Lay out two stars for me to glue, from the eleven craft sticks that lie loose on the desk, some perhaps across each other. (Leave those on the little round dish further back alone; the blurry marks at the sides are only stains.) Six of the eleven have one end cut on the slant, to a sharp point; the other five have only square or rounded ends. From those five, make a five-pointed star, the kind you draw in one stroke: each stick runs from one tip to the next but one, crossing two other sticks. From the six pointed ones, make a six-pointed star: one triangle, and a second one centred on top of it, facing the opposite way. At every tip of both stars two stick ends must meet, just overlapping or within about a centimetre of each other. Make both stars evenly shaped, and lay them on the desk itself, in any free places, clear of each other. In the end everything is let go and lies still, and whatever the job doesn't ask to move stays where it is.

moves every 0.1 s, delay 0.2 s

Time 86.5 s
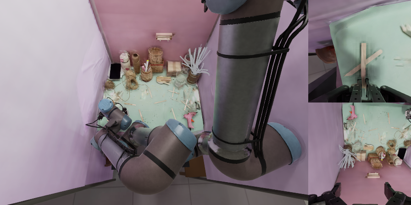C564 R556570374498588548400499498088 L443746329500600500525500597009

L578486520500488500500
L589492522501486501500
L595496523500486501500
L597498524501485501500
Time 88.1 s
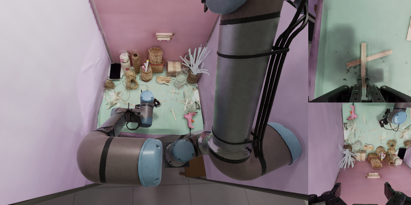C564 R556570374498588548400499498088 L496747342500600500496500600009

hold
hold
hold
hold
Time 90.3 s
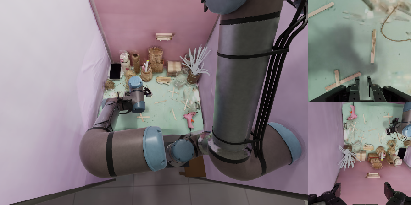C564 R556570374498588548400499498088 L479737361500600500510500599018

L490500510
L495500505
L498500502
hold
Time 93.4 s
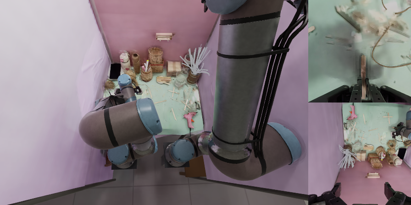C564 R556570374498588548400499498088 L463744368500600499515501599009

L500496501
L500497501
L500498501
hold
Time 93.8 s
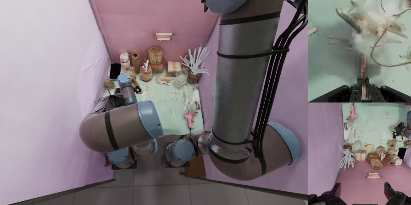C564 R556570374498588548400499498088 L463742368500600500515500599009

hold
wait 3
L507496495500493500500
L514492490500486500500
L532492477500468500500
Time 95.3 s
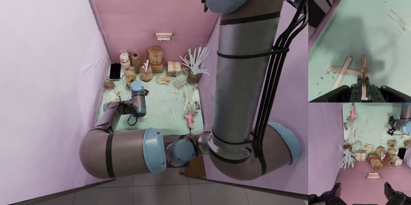C564 R556570374498588548400499498088 L483741354500600500449500586009

L504514495499495500500
L502510497499498500509
L501507498499499500509
L500504499500500500509
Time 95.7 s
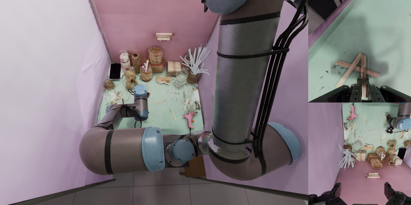C564 R556570374498588548400499498088 L487745351500600500439500579009

L500503499500500500509
L500502499
L500502499
hold
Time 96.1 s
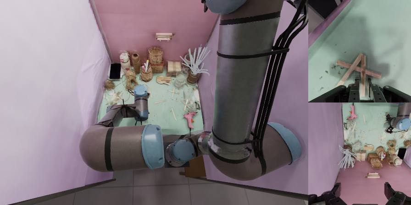C564 R556570374498588548400499498088 L487746351500600500439500579018

hold
hold
hold
hold
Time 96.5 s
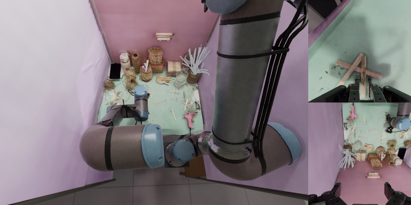C564 R556570374498588548400499498088 L487747351500600500439500579018

hold
L500493500
L500486500
L490477499500493500500
L481470498500487500500
L457470494500471500500
L436472490500457500500
L419480487500446500500
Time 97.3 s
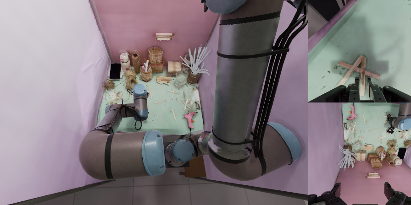C564 R556570374498588548400499498088 L485743350500600500435500576018

L409488484500439500500
L404493483500435500500
L402497482500434500500
L403498482500435500500
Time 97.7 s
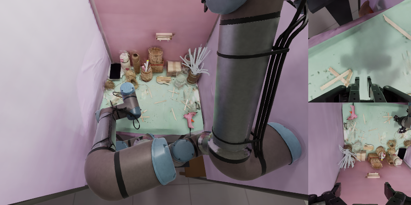C564 R556570374498588548400499498088 L467737348500600500410500544018

L406499482500437500500
L422500485500448500500
L438500488500458500500
L459499492500472500500
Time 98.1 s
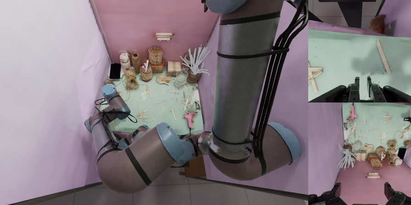C564 R556570374498588548400499498088 L444737344500600500400500492018

L475499496500483500500
L487499498500491500500
L493499500501496501500
L496499500
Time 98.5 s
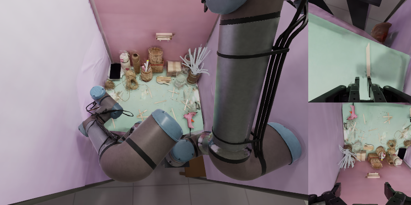C564 R556570374498588548400499498088 L433737342500600499406500465018

L498499500
hold
hold
hold
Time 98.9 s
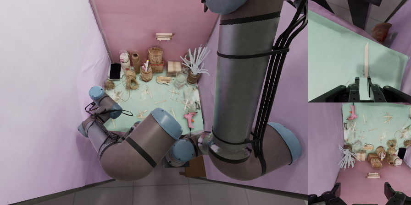C564 R556570374498588548400499498088 L431737342500600500407500463018

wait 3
L501511491
L501521482
L501529476
L501533473
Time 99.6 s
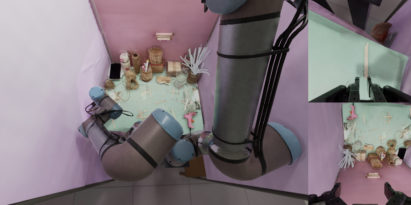C564 R556570374498588548400499498088 L431737341500600500407500463018

L501529478
L502524484
L501517490
L501512494
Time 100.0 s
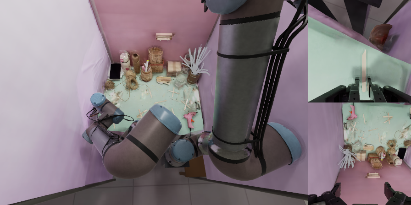C564 R556570374498588548400499498088 L431744336499600501407500463018

L500508497
L500506498
L500504499
L500502500
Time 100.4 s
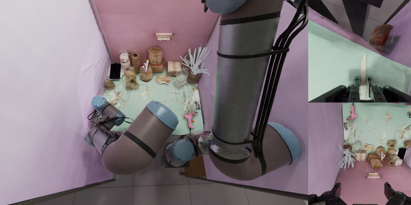C564 R556570374498588548400499498088 L432748334499600501407500463018

L500501500499500499491
L500501499499500499491
L500500500499500499491
L500500500
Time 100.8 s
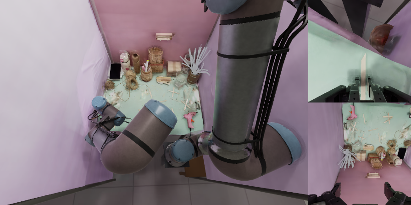C564 R556570374498588548400499498088 L432748334500600500407500463018

L500494500
L500489500
L500482500
L500476500
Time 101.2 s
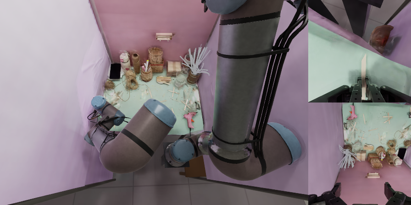C564 R556570374498588548400499498088 L432748333501600500407500463009

L500480500
L500485500
L500491500
L500495500
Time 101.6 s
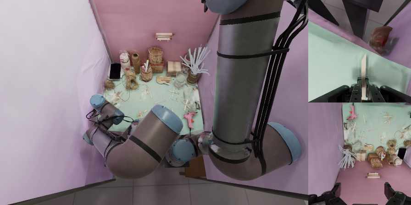C564 R556570374498588548400499498088 L432744333501600499407500463009

L500497500
hold
hold
hold
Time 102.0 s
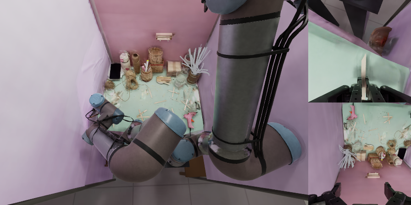C564 R556570374498588548400499498088 L432742333501600499407500463009

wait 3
L510497504500498500500
L519493507
L544493516500494500500
L565493524500491500500
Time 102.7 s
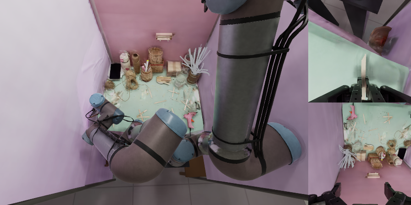C564 R556570374498588548400499498088 L432741334500600500407500462009

L583496531500489500500
L594497535500487500500
L600499536500486500500
L603499537500486500500
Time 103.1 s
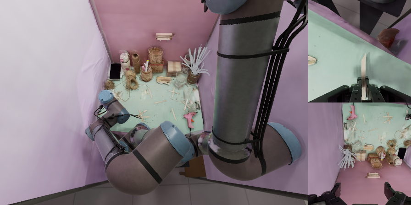C564 R556570374498588548400499498088 L446740339500600500410500457009

L605500537500486500500
L606500538500486500500
L606500538500486500500
L606500538500486500500
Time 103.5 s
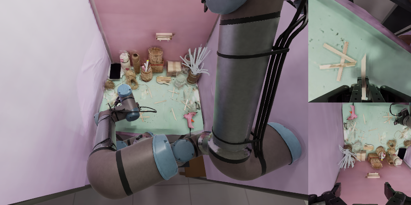C564 R556570374498588548400499498088 L469740348500600500415500447009

L603504537500486500500
L601508535500487500500
L583514529500489500500
L567520522500491500500
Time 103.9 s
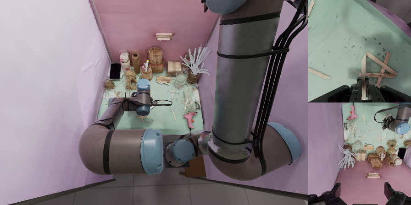C564 R556570374498588548400499498088 L494740357500600500422500437009

L544521514500494500500
L527521508500497500500
L515517504
L507513502
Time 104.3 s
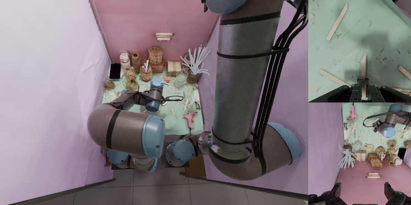C564 R556570374498588548400499498088 L511744363500600500427500431009

L504509501500500500509
L502506501500500500509
L501504500500499500509
L500502500500499500509
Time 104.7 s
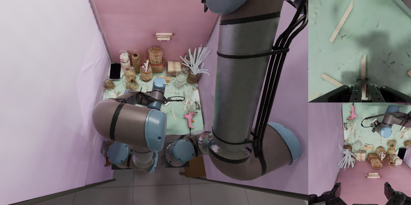C564 R556570374498588548400499498088 L514747364500600500428500431009

hold
hold
hold
L500494499
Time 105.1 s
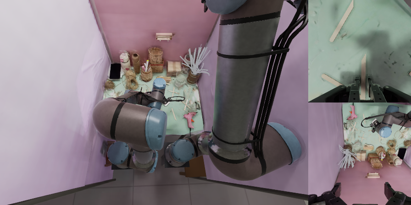C564 R556570374498588548400499498088 L514748364500600500428500430018

L500488500
L509479498500505500500
L518470498500509500500
L541468493500521500500
L560468490500531500500
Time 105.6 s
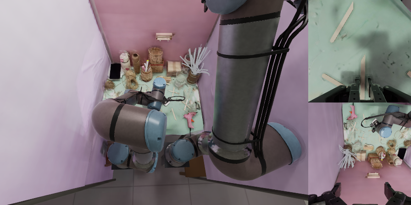C564 R556570374498588548400499498088 L514746364500600500428499431018

L574475487500537500500
L581483485500541499500
L571490487500535499500
L558495489500529500500
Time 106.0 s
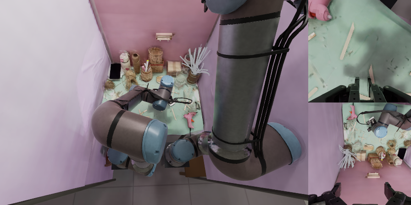C564 R556570374498588548400499498088 L527739362500600500415499448018

L539497492500519500500
L524498495500512500500
L513499497500507500500
L506499499500503500500
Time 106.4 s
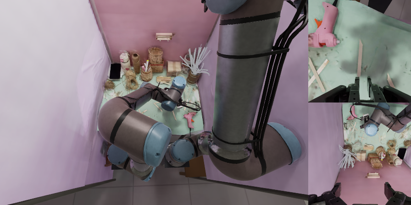C564 R556570374498588548400499498088 L541737359500600500404500471018

L503499500
hold
hold
hold
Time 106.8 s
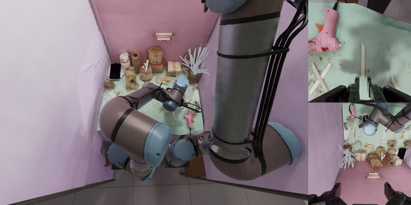C564 R556570374498588548400499498088 L543737359500600500403500475018

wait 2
L501511492
L503521484
L504529478
L504534475
L504530479
L502525484
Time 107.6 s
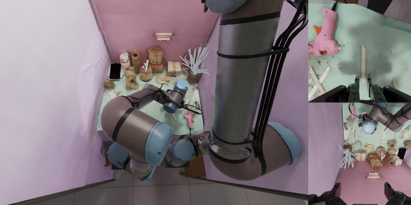C564 R556570374498588548400499498088 L544741356500600500403500475018

L501518490
L501512494
L500508497
L500505498
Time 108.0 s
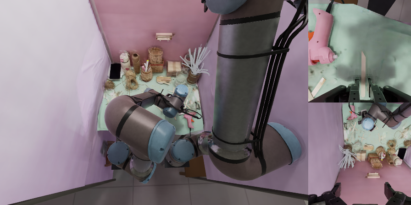C564 R556570374498588548400499498088 L545747352500600500403500475018

L500504499
L500502499
L500502499500501500491
L500501499500501500491
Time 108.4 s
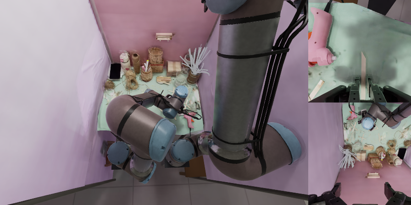C564 R556570374498588548400499498088 L545748351500600500403500475018

L500501499500500500491
hold
L500495499
L500489499
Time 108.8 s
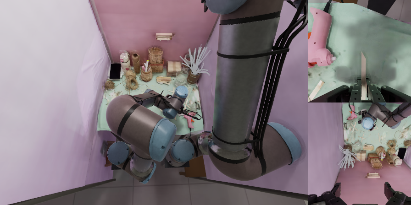C564 R556570374498588548400499498088 L545748351500600500403500475010

L500482500
L500475501
L500478501
L500483501
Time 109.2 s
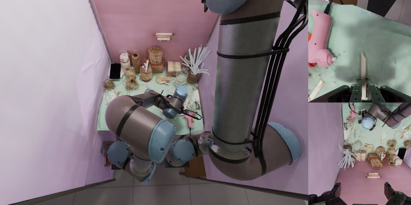C564 R556570374498588548400499498088 L545747351499600499403499475009

L500489501
L500493501
L500496502
L501497502
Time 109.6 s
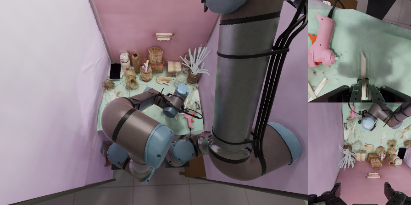C564 R556570374498588548400499498088 L545743351500600499403499475009

L501498502
L500498501
hold
hold
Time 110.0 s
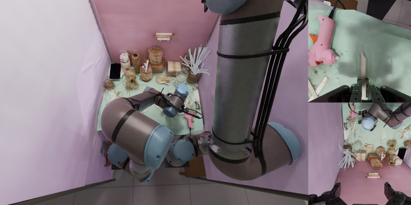C564 R556570374498588548400499498088 L545742351500600500403500475009

hold
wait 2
L492497508500508500500
L484493516500515500500
L467496535500532500500
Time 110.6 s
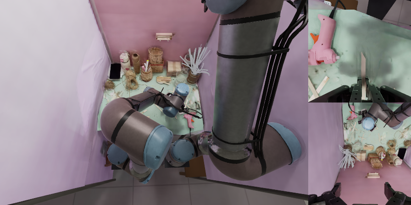C564 R556570374498588548400499498088 L545742351500600500403500475009

L452501551500546500500
L452509551500546500500
L456517546500542500500
L469520532500529500500
